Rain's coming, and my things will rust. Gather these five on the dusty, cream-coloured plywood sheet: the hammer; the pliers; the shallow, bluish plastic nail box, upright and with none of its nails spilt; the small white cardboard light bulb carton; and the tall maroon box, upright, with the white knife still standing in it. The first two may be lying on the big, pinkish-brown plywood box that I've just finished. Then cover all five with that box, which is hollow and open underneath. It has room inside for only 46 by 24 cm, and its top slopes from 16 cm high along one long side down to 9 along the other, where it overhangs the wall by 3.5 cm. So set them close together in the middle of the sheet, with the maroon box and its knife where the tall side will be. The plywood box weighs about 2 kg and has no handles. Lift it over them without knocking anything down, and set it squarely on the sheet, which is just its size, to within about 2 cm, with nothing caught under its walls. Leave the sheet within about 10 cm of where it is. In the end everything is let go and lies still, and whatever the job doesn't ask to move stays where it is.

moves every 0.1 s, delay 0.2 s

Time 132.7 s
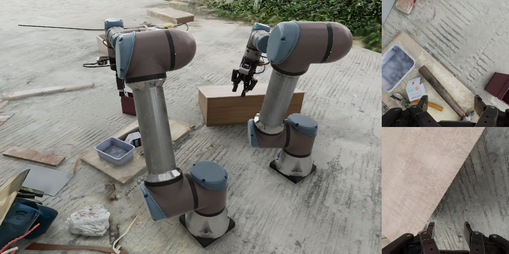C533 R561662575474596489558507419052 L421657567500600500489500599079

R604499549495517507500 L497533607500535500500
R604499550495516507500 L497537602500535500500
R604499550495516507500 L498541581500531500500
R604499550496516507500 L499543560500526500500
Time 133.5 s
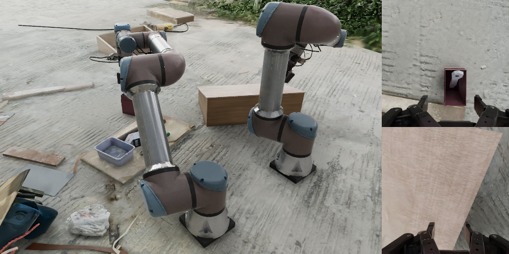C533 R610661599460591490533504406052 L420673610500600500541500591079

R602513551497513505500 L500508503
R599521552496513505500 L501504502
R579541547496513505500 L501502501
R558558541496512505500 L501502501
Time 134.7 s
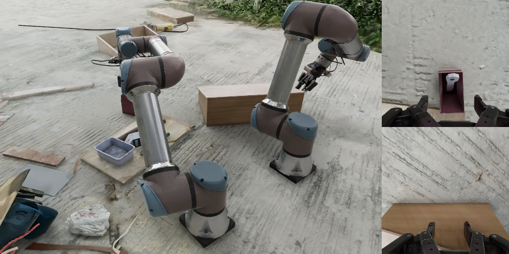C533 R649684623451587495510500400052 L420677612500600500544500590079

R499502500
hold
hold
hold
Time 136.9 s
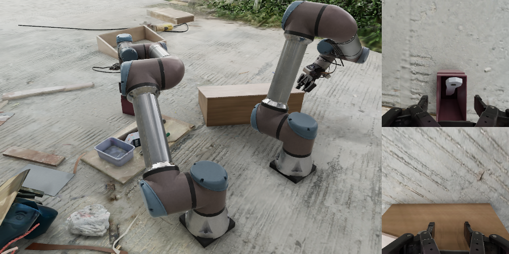C533 R648685623450587495510500400052 L420686613500600500540500592079

L500508500
L500505500
L500504500
L500502500
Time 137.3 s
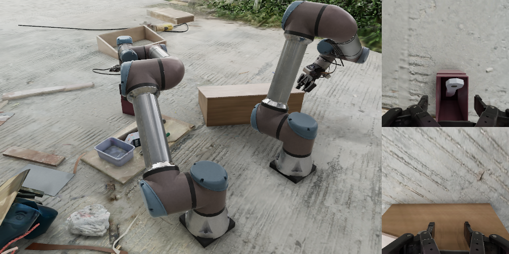C533 R648685623450587495510500400052 L420689613500600500540500592079

hold
hold
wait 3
R500500500500500500460 L500500500500500500460
R500500500500500500460 L500500500500500500460
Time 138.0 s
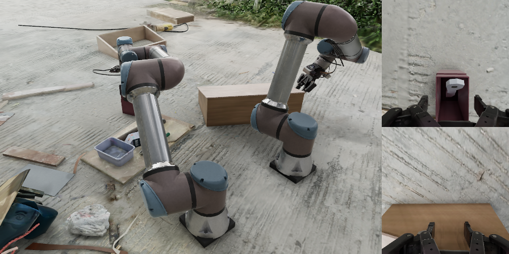C533 R649685623450587495510500400052 L420689613500600500540500592079

R500500500500500500460 L500500500500500500460
L500499500
R500500500500500500460 L500499500500500500460
R500500500500500500472 L500499500500500500460
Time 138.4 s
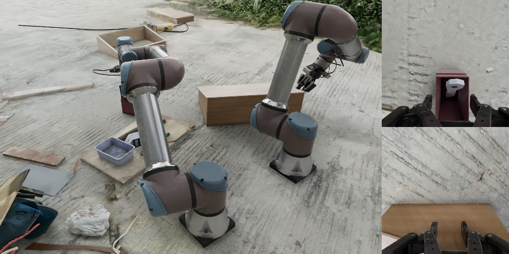C533 R649685623450587495510500400036 L420689613500600500540500592060

R500500500500500500486 L500499500500500500460
R500500500500500500488 L500499500500500500460
R500500500500500500492 L501489500
L501480500
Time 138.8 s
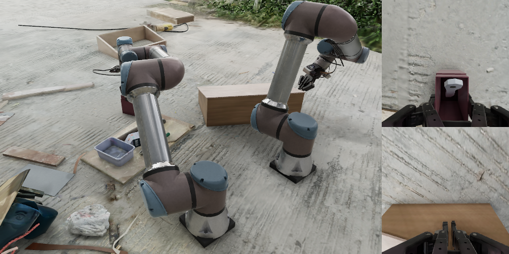C533 R649685623450587495510500400005 L420689613500600500540500592052

L508471494500483500490
L515463488501466500490
L525463481501449500490
L532467474501438500490
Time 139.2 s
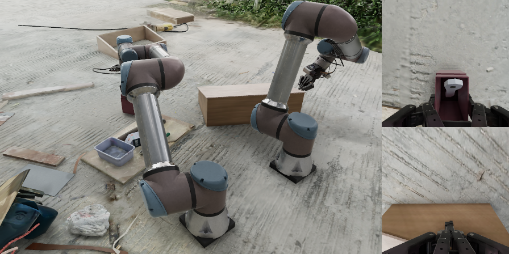C533 R649685623450587495510500400000 L420686612500600499536501593052

L539473468501432500490
L543476464501429500490
L548480460500428500490
L551483457500427500490
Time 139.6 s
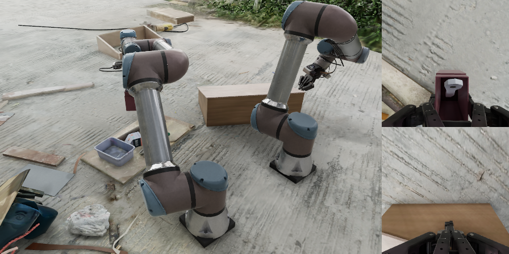C533 R649685623450587495510500400000 L427679607500600500489500599052

L556485453500427500490
L560487449500426501490
L563489447500426501490
L564490445500426501490
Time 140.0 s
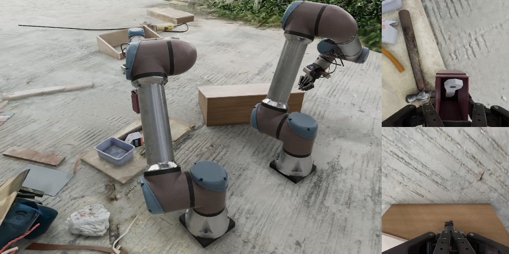C533 R649685623450587495510500400000 L439675597500600499434501575052

L562492447500426501490
L560494449501426500490
L555497453501426500490
L552499456501427500490
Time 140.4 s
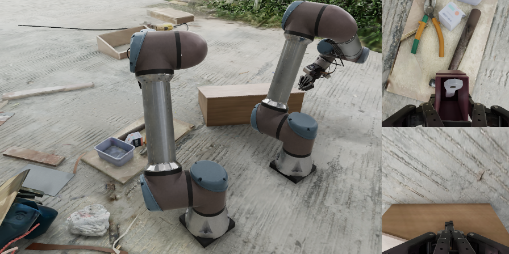C533 R649685623450587495510500400000 L455672584500600499402500522052

L545502462501429500490
L538505467500432500490
L528510476500445500490
L519515484500457500490
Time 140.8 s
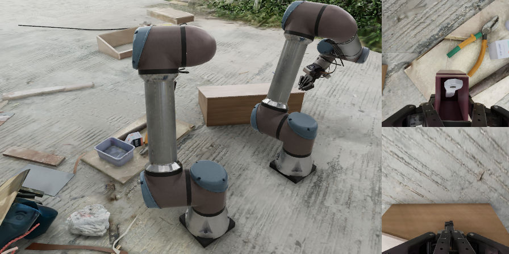C533 R649685623450587495510500400000 L467672573500600500408500462052

L511517491501472500490
L506517495501484500490
L503513498501491500490
L502508499500496500490
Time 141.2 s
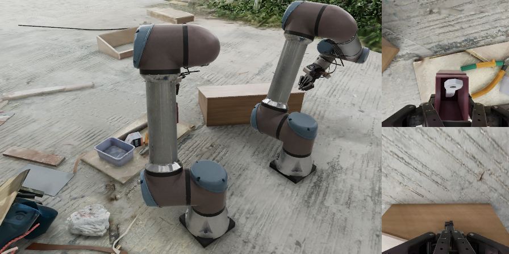C533 R649685623450587495510500400000 L473676568500600499429500429052

L501505500
L501503500
hold
hold
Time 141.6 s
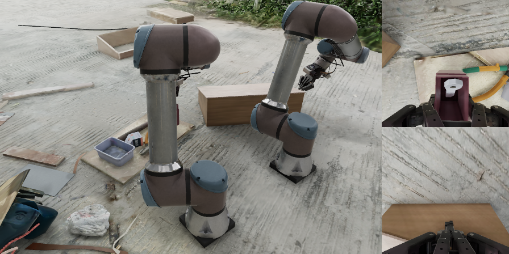C533 R649685623450587495510500400000 L473678568500600500433500426052

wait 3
L500503500
L500507500
L500510500
L499513499
L499514499
L499515499
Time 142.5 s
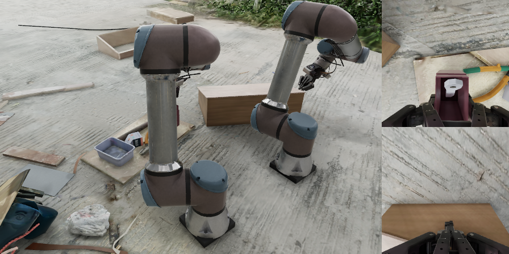C533 R649685623450587495510500400000 L473679568500600500433500425052

L499514499
L500513500
L500512500
L500510500
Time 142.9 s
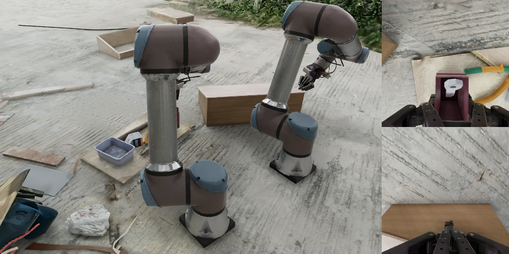C533 R649685623450587495510500400000 L473683568500600500433500426052

L500508499
L500505499
L499503499
L499502499
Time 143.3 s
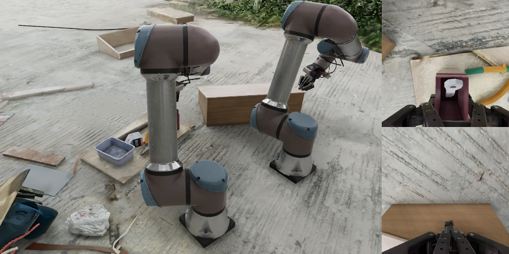C533 R649685623450587495510500400000 L473685568500600500433500426052

hold
hold
L500500500500500500515
L500500500500500500515
L500500500500500500515
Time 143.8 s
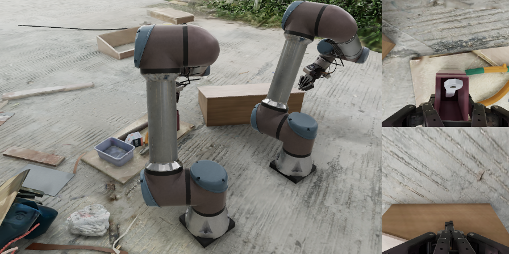C533 R649685623450587495510500400000 L473686568500600500433500426052

L500499500500500500515
L500489500500500500515
L500478500
L501456502502504500500
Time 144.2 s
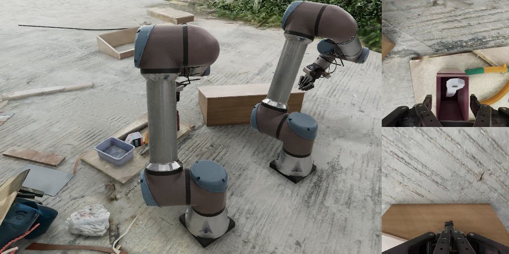C533 R649685623450587495510500400000 L473686568500600500433500426067

L502435504503509499500
L508438512508526498500
L515446520512542496500
L522462529516556495500
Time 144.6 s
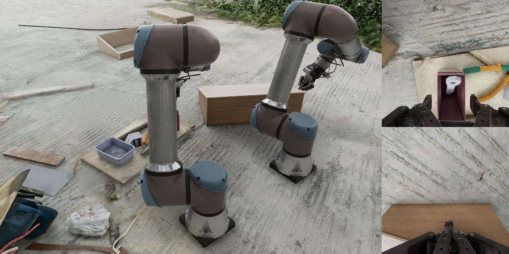C533 R649685623450587495510500400000 L473678568500600500431500428067

L528475536519565494500
L534486544521569494500
L538494548521571494500
L541503552521572494500
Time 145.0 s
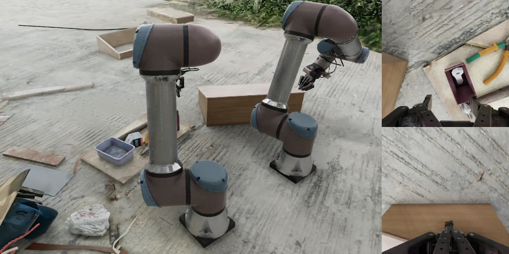C533 R649685623450587495510500400000 L478668574507599510408510463067

L544507555521573494500
L544511555521573493500
L544514553521573493500
L544517550521573493500
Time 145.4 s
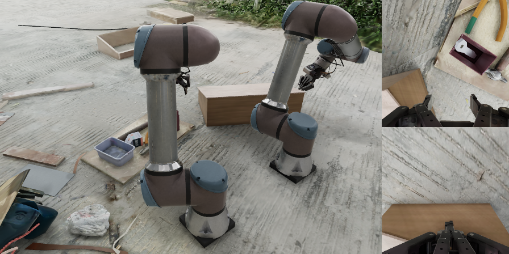C533 R649685623450587495510500400000 L488668586522596518404517524067

L543520546522573493500
L542525540521570493500
L541529536520568493500
L538533527516554495500
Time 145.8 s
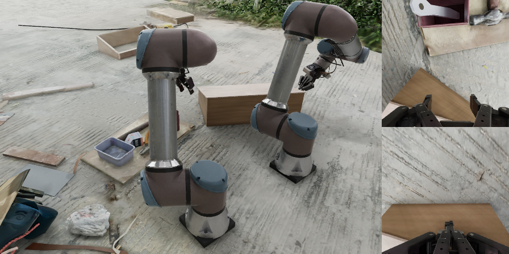C533 R649685623450587495510500400000 L498672598538591516438513577067

L534535520512540496500
L527531513507525497500
L521526508504514498500
L514518504502507499500
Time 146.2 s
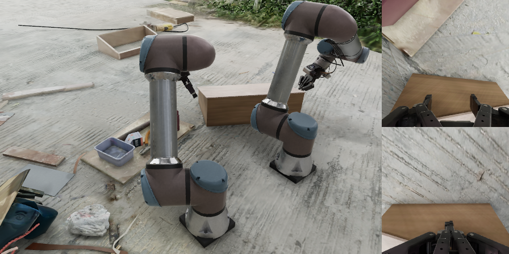C533 R649685623450587495510500400000 L507680605548587507481502598067

L509511503501503500500
L506505502
L504503501
L502502500
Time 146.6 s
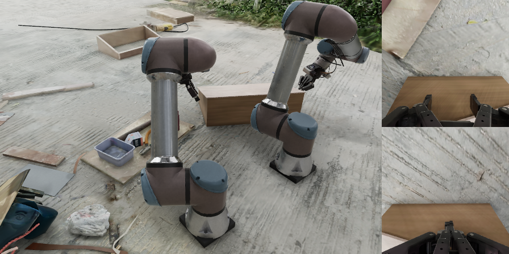C533 R649685623450587495510500400000 L511685607550587505489500599067

L502501500
hold
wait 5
R499500501 L500500500500500500460
R498500501 L502500499500500500460
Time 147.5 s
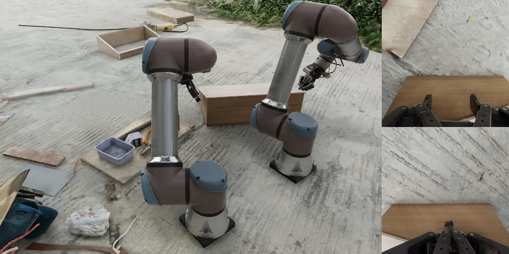C533 R649685623450587495510500400000 L511685607549587505489500599067

R496500501500499500500 L504500499500500500460
R495500501 L505500499
R494500501 L506499499500500500460
R495500501 L505498500500499500460
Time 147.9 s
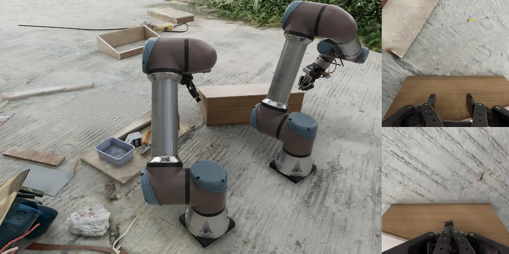C533 R648685623450587495510500400000 L512685607549587505489500599048

R494500501 L505498500501499500473
R494500501 L505497500501499500473
R494500501 L505497500501499500481
R494500501500499500500 L505497500501500500495
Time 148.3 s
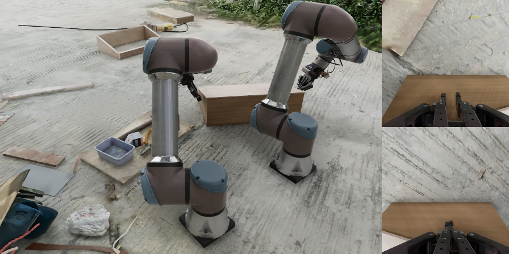C533 R647685623450587495511500401000 L513686606549587505489501599012

R493500501 L505497499
R494499501 L504497499
R494499500 L504497500
R495499500 L503497500
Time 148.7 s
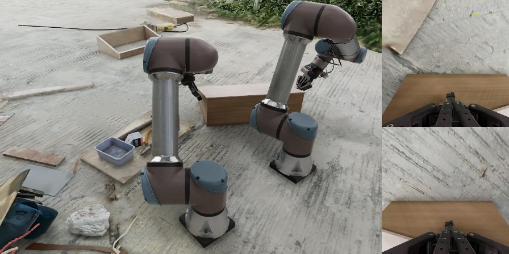C533 R646685624451587494511500401000 L514686606549587505489500599000

R496499500 L503497501
R496500500 L503497501
R495500500 L503497501
R495500500 L503497501
